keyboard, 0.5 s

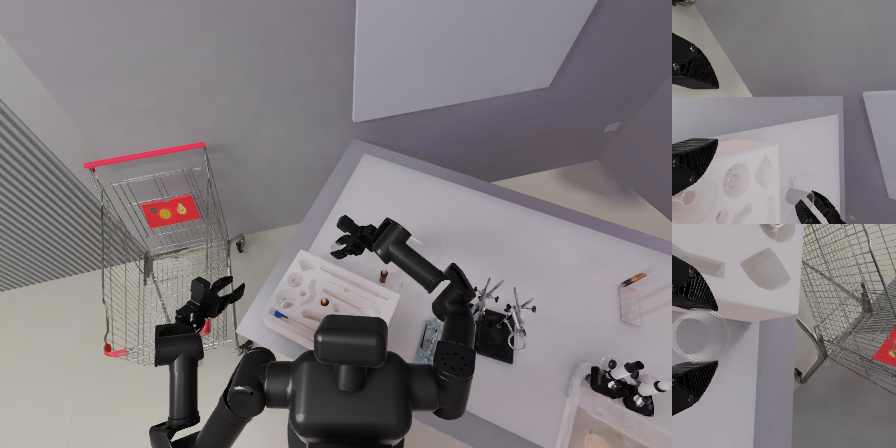R -14 1271 686, -59 77 23, 37 1 93, 45. L -368 1180 499, 42 52 74, 87 -1 -49, 45. Camera 1478, -1 85 53, 100 1 0

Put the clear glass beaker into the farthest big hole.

R> a101 r9 s44 x8
